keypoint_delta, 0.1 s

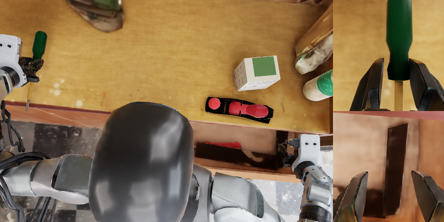R 370 763 17, 3 82 56, 100 0 -5, 47. L -352 640 241, 12 76 64, 99 -1 -17, 28. Camera 863, 0 99 16, 100 0 0

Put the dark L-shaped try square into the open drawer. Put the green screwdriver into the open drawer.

R500466498487496502496499507 L529497497495497500550497495
